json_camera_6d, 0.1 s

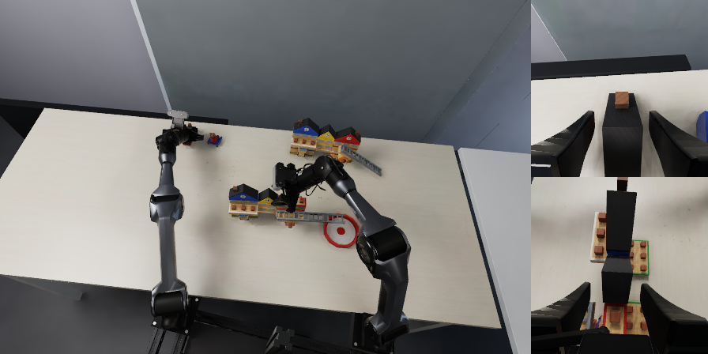R 33 56 1002, -65 36 67, 6 -85 52, 56. L -321 -191 1298, 10 -28 95, 99 15 -6, 57. Camera 1056, 3 -51 -86
{"right": {"position": [0.033, 0.056, 1.002], "rotation": [-0.758, -0.375, -0.534, 0.056, -0.852, 0.520], "gripper": 0.056}, "left": {"position": [-0.321, -0.191, 1.298], "rotation": [0.131, -0.948, -0.292, 0.986, 0.155, -0.062], "gripper": 0.057}}

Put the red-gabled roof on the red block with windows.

{"right": {"position": [0.036, 0.049, 0.992], "rotation": [-0.752, -0.375, -0.542, 0.059, -0.858, 0.511], "gripper": 0.056}, "left": {"position": [-0.321, -0.191, 1.298], "rotation": [0.131, -0.948, -0.292, 0.986, 0.155, -0.062], "gripper": 0.056}}
